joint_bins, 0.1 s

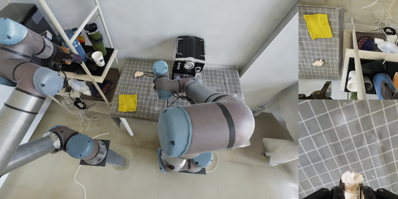R joints 101 -87 127 -144 -97 36, 454 -116 114, 26 -9 -96, 42 91 3, 25. L joints 72 -127 112 -103 -81 -15, 377 361 434, 49 -1 -87, 1 100 0, 88. Camera -107 -86 930, 49 6 -87, 7 -100 -4

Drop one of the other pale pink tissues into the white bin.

111 118 134 135 132 118 0 128 128 128 128 128 128 255
